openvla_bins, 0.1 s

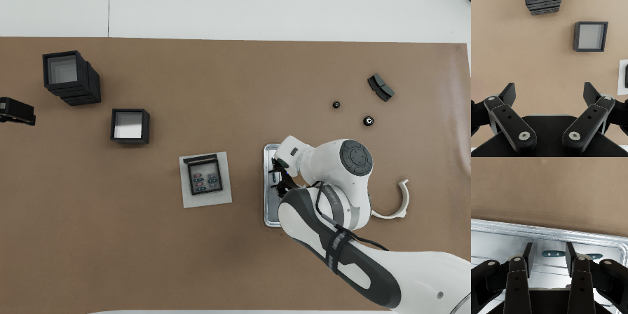R 111 63 866, -32 18 93, -11 -98 15, 39. L -429 -68 577, -1 12 99, 100 0 1, 88. Camera 886, 3 -15 -99

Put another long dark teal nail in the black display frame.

128 128 128 128 128 127 113 128 128 128 128 128 128 255
